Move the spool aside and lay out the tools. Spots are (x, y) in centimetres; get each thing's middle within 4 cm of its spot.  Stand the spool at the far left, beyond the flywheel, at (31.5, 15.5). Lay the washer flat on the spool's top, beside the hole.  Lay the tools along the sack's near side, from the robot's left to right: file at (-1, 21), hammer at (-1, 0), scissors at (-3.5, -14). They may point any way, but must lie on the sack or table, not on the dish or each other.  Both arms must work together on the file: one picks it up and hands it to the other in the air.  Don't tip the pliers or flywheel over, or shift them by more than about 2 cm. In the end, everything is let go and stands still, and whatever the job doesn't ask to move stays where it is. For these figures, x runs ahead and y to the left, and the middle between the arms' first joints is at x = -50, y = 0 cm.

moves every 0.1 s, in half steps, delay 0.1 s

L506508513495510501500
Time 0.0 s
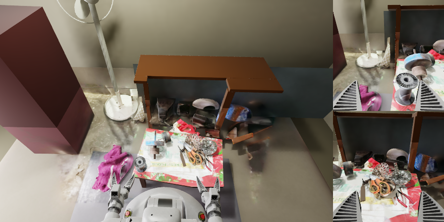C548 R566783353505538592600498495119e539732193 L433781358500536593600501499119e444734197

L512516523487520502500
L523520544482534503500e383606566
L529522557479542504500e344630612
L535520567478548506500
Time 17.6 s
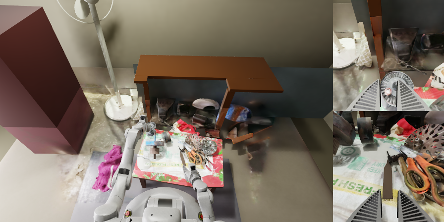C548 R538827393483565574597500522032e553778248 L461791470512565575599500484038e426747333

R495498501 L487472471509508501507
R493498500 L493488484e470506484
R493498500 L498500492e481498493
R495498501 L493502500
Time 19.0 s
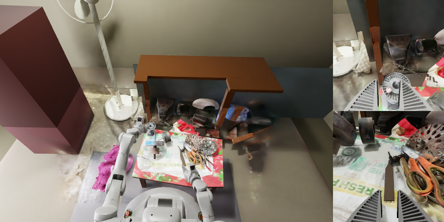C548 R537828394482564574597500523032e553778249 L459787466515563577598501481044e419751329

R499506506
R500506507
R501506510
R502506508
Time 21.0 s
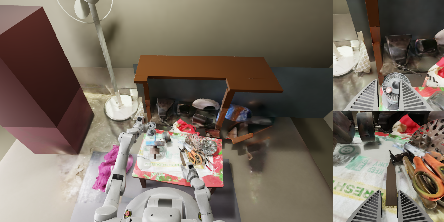C548 R535833398482564574597500523032e552778252 L459787466515563577598501481044e419751329

R500500500500500500500
hold
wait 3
R500500500
R503500499500500500468
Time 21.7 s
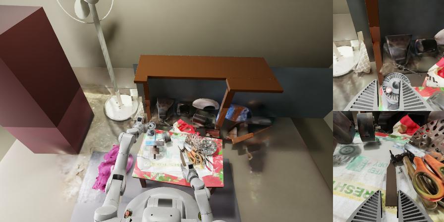C548 R535833398482564574597501523032e552778252 L459787466515563577598501481044e419751329

R503500499500500500468
R503498499500500500478
R504498500500500500478
R503500502500500500478
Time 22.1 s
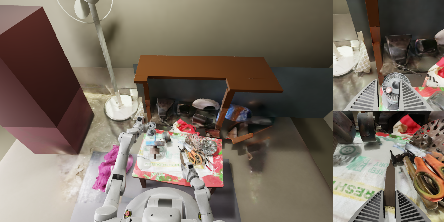C548 R535833398481564574597501524022e552778252 L459787466515563577598501481044e419751329

hold
hold
hold
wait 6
R496498486500492500490 L499498481500510500500
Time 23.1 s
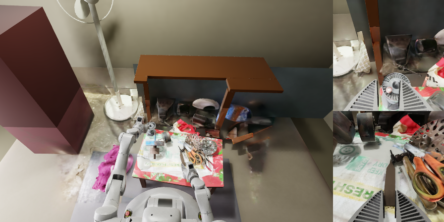C548 R535833398482564574597501524022e553778252 L459787466515563577598501481044e417750328

R493494473500482500490 L500494465498518499500
R499496467501492498490 L493496438497530501500
R503502467501504498490 L491494420499538502500
R497498466498506499490 L483498414500542504500
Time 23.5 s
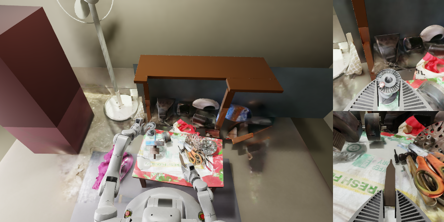C548 R535832393478564574596501528022e557778249 L461785455531562571592499461044e406747323

R492490465 L486500413500544504500e389438451
R482464468495484497490 L491500416498544503500e405428456
R472444472491466495490 L491500420499544506500
R468436495501452491490 L503502420504542509500
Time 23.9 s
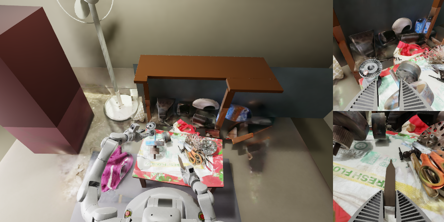C548 R531826386471567568592502538022e562776249 L463785437552564556574499433044e388737315

R468444516512446491490 L512504421509542512500
R466452522515444490490 L524514419510542515500
R467456520515444490490 L529516419509542517500
R462454522515442490490 L538518420510542518500
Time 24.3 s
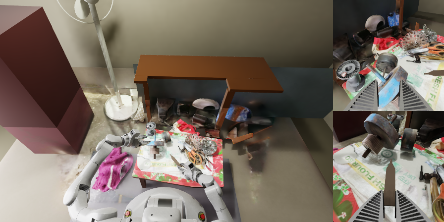C548 R523816389449564558571493570022e582773261 L468786421562566543550509414044e381729310

R462456522515442490490 L544520426511542516500
R464454525516444493490 L549520424511544513500
R464452525516444493490 L549518424511544513500
R463450527516444493490 L547514432511540513500
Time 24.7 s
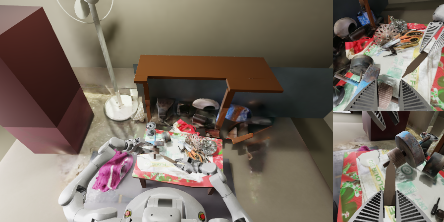C548 R513808390431562538536484592022e593766278 L478791405566570528520519404044e379725309

R466448531518446492490 L546514434511538513500
R476456532515460495490 L536508451508530510500
R482464527511472497490 L524504468506520506500
R489482515506486497490e507478539 L513500487504510505500
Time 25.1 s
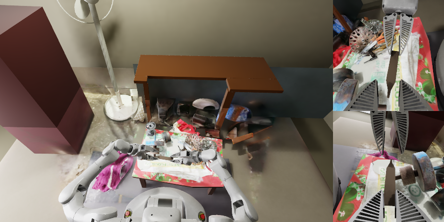C548 R508801394424562521506475597022e595761293 L485794395566573518499525403044e380725311

R495492509504496498490e514482515 L506500494
R502498504
hold
R495502497
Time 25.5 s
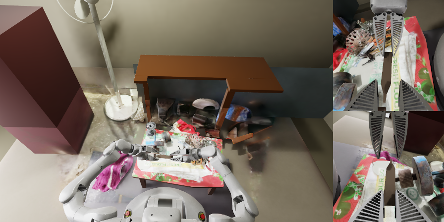C548 R508800395425563521504474596022e595759297 L485794395565574518497526403044e380725311

R495502497
R497500498
hold
hold
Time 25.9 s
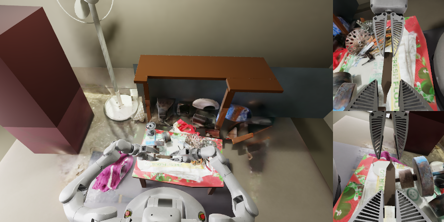C548 R508800395425563520504474596022e595759297 L485794395565574518497526403044e380725312

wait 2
L515514506500504500500
L531528511500506500500
L538528515500508500500
L537526517502508501500
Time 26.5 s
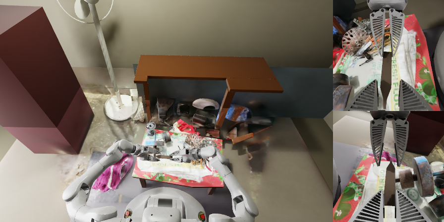C548 R508800395425563520504474596022e595759297 L490799396565575515493525403044e383727315

L522512513
L509498505
L501498503500500500460
L501498503500500500460
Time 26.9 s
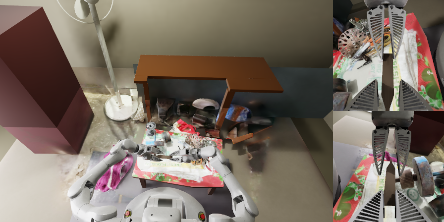C548 R508800395425563520504474596022e595759297 L492801397565575514491526404026e386729318

L499498502500500500475
L499500502500500500477
L499500502500500500477
L499500502500500500477
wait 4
R500500500500498500514
hold
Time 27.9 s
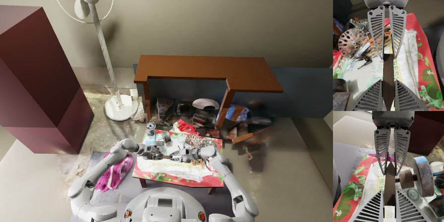C548 R508800395425562520504474596023e596759297 L492801397565575514491526404024e386729318

R500500500500500500525
R500500500500500500515e518484501
R520484493500500500508e534472497
R549462496 Le495484504
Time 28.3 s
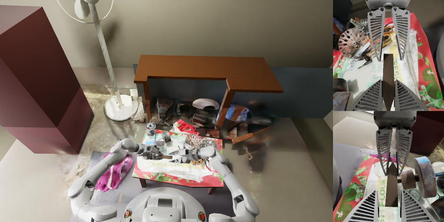C548 R509799394424562519504474597046e598757296 L492801397565575514491526404024e385728318

R555468497498510499500 L470502499e483476490
R554486495492520498500 L440498504
R553504501485538494500e542474460 L419520496493478496490
R548516505482548492500e531482463 L413538486485456494490
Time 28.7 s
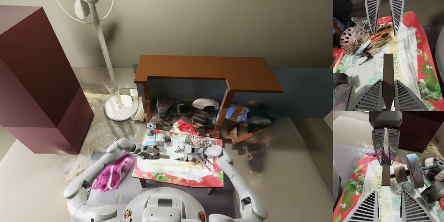C548 R519793396429564529518477596046e604753293 L483800399566573518497526404024e381725313

R551524504480552491500 L409560474480446495490
R546528504480552491500 L410568468477446496490
R541528505479552492500 L411572466477446496490
R537524508481552493500 L412572464479446497490
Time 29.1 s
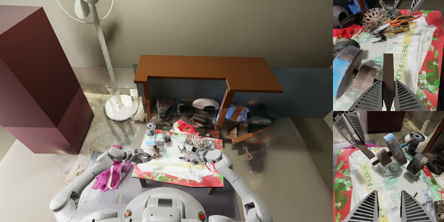C548 R530797399447573544551487585046e605753290 L466808397560573534536513408024e374722299

R532520512484544495500 L419570464479450497490e485510435
R526512515486536496500 L426566464479454497490e493528438
R544520535483534497510 L455572458481464493490
R570532555480534495510 L475564464486474496490
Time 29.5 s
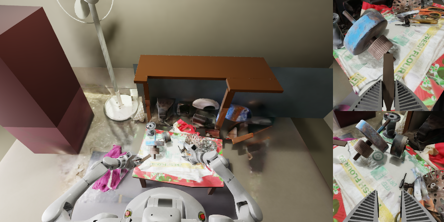C548 R535802402462580547573495568050e599756298 L452818394550575544564503423024e372724289

R592530573481536493513 L486564480492480498490
R592524577482536494508 L495570488496484500490e513558482
R557528552489522496505 L502558492498490499490e513550487
R528530531497510498500 L508538491
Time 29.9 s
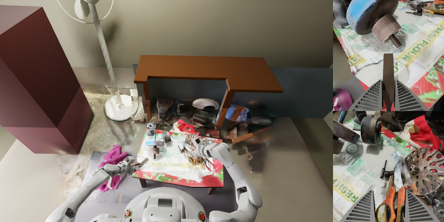C548 R550809413474587543586500551061e600748308 L450829392545576547572501431024e373730285

R508522510e519480499 L503520495498500499514
R504512500e526472499 L502508497
R516494509 L503502499500500500518
R512496507 L501502498500500500510
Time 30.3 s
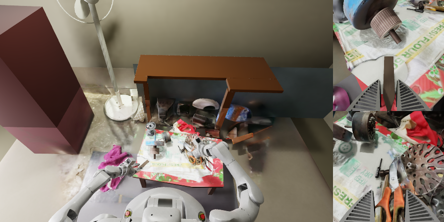C548 R551812415474586543586500551062e602745309 L450831392545576547572500431037e373732284

R505504499 L499478495500500500505
R504504498e521474501 L496452491
Re522470502 L478434471507500492500
R515486514 L462428450513500487500
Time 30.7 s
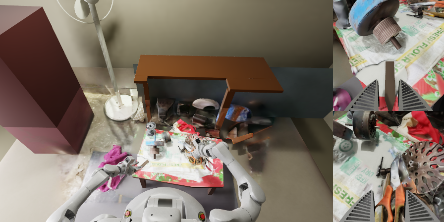C548 R551812415475587543586500550062e603743309 L447819394546573551573502431041e372728279

L470466429507502488500e486476397
R499506495 L481492426502502489500e497504410
R499506495e514480499 L494506455498500492500
R498504496e513480501 L502510478
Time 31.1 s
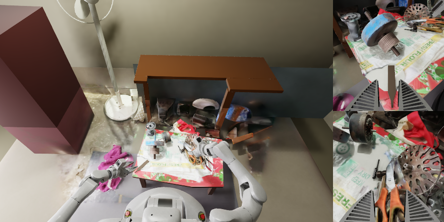C548 R550813414474587542586501551062e605741309 L442812384551566554572501431041e370723266

R507490511 L504504493
L502502497
R498502496
R498502496
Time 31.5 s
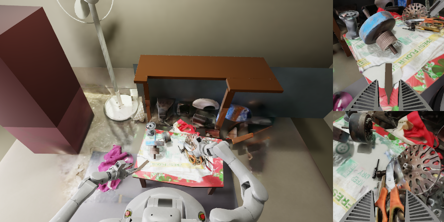C548 R551812415475587543586500550062e606739309 L442812384552567554572500431041e370723264

hold
hold
hold
hold
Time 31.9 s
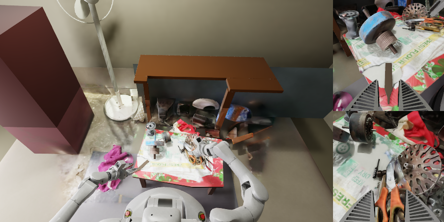C548 R551812415475587543586500550062e605739310 L442812384552567554572500431041e370723264

R486516524500498500493
R472530551500496500493
R466540561500496500490
R466544559502496501495
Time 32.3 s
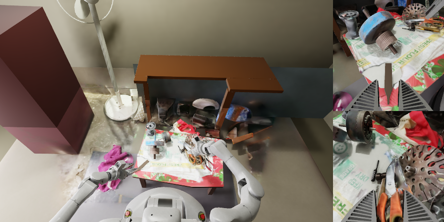C548 R548818422475587542585500552052e601741314 L442812384552567554572500431041e370723264

R475542539
R486536520
R496522507
R500512500
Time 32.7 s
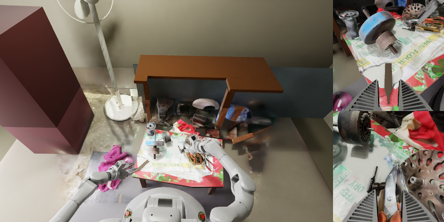C548 R544825427474586543585500553050e596743318 L442812384552567554572500431041e370723264

R502508497498500499460
R502508497498500499460
R502506497498500499469
R502506497498500499471
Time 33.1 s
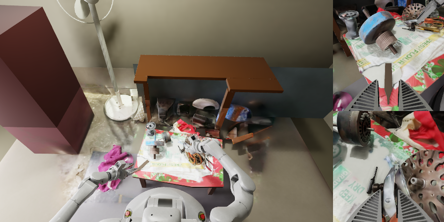C548 R544825427474586543585500553029e595743318 L442812384552567554572500431041e370723264

R504506498498500499471
R504506498498500499471
R502506497
R502504497
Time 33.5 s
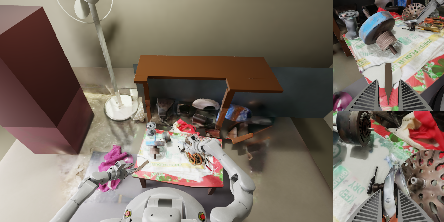C548 R544825427474587542585500553029e596742318 L442812384552567554572500431041e370723264

R504504498
R505504496
R502504497
R502504497
R502504497
R504504498
R503476495
R501446494
R486436473503490502490
R473444452505478503490
R462470415504466505490
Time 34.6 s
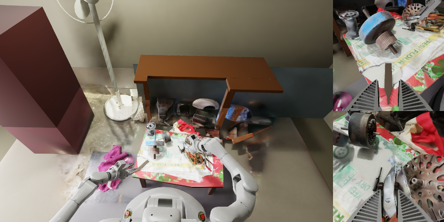C548 R542816421470587540581500559029e600739315 L442812384552567554572500431041e370723264

R458488398506460506490
R457500391506460506490
R456500393506460506490
R464530416505470503490
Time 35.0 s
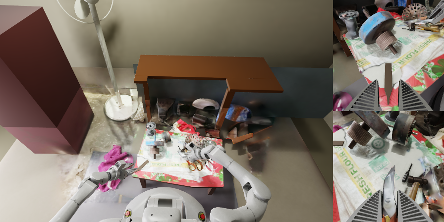C548 R532815400457584533561500580029e610737305 L442812384552567554572500431041e370723264

R474560438503480502490
R479572460499490502490
R485566477
R490544494
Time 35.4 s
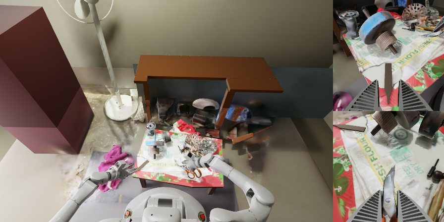C548 R529828391454584529554500584029e612739299 L442812384552567554572500431041e370723264

R494528499e492522490
R496510502502500501506e495516492
R495504497
R496500500501500503518
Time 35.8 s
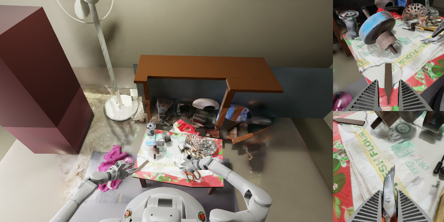C548 R529832391454584530554500584030e611741298 L442812384552567554572500431041e370723264

R496496502502500501518
R498494503502500501512
R499496502
hold
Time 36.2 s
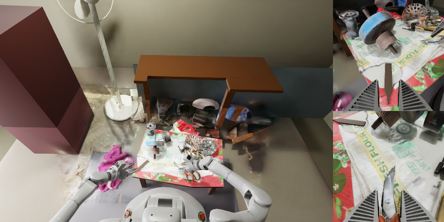C548 R529831390453583530554500584045e611741298 L442812384552567554572500431041e370723264

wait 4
R501472503
R501446503
R513436526496514495500
R522440545492526493500
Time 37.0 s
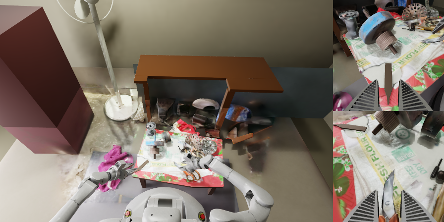C548 R530823392455584531557500582045e610740301 L442812384552567554572500431041e370723264

R530452576490538489500
R539464595487546487500
R534482599491548492491
R528494598495550497491
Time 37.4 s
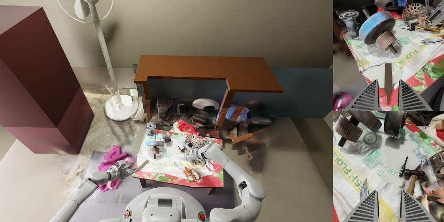C548 R538815411473589538580499560042e601742313 L442812384552567554572500431041e370723264

R520510568496540500490
R506518541495526501500e465502528
R500512516497512501500e492490514
R503492515
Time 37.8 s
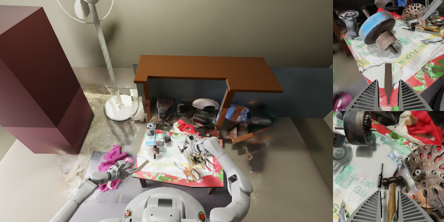C548 R542817422481589541591500542032e591745320 L442812384552567554572500431041e370723264

R501496503
hold
R496500500
R494500499
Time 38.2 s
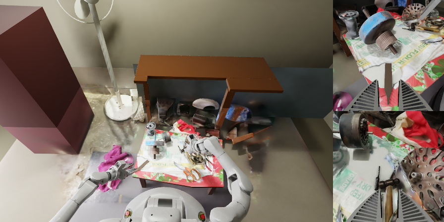C548 R543817422482589541591499542032e592744320 L442812384552567554572500431041e370723264

R496498500
hold
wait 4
R499520502
R500540504500498500500
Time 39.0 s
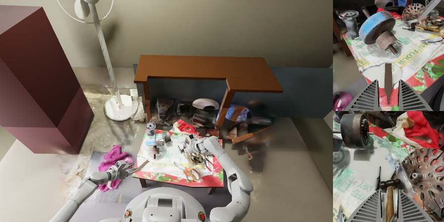C548 R541818422481589541591500542032e591744320 L442812384552567554572500431041e370723264

R503548506
R505548503e508496498
R504544500e508494498
R509524512
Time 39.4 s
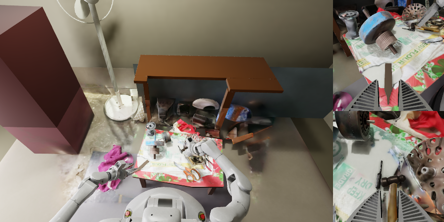C548 R541828422481590540590500543032e592745319 L442812384552567554572500431041e370723264

R507520509
R505520503
R503514499
R503508499
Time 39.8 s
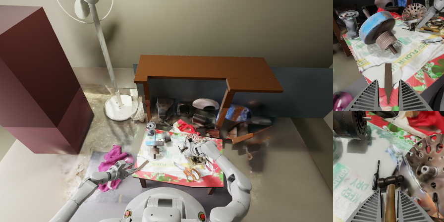C548 R541831423481589541590500543032e592745319 L442812384552567554572500431041e370723264

R504504500498500499467
R504504500498500499467
R504502500500498500482
R504502500501498498482
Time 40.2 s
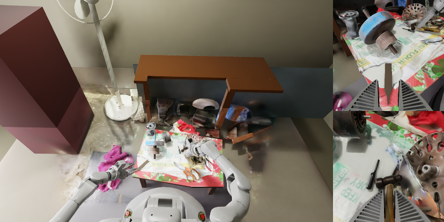C548 R541831423480589540590501543019e592745319 L442812384552567554572500431041e370723264

R504502500501500498482
R504502500
hold
hold
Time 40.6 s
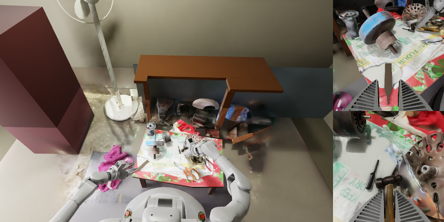C548 R542831423481589541590500543019e591746319 L442812384552567554572500431041e370723264

hold
R497486498500514500490
R492470498500528500490
R481464493499526502490
R477464489499520502490
R469454482499496502490
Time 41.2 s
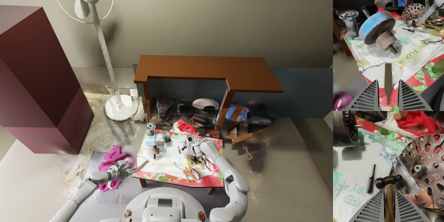C548 R541824423489589543597499526019e589747319 L442812384552567554572500431041e370723264

R459448471501476503490e531466507
R433458460502468501490e531468507
R413468458504468500490
R389478448502466501490
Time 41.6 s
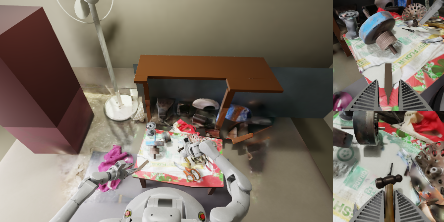C548 R528818414480590540590500544019e591745320 L442812384552567554572500431041e370723264

R387486443500466500490
R385484444501464503490e485486521
R385486444501464503490e485482526
R406504466503476502490
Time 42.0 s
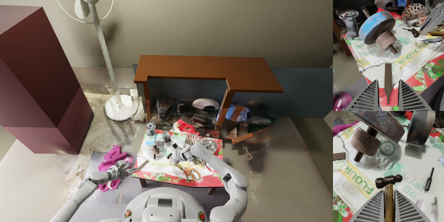C548 R506819400471590532576501565019e587745322 L442812384552567554572500431041e370723264

R422532475503482502490
R448552479502490501490
R468556483e494510494
R485542494e504500498
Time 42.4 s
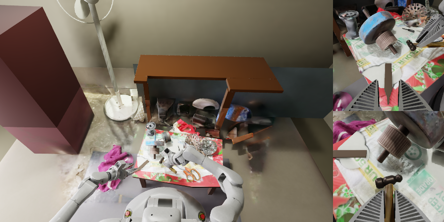C548 R496829394469590531570500571019e584747323 L442812384552567554572500431041e370723264

R495518509
R502502517503502502514
R500498507
R500496504499502502519
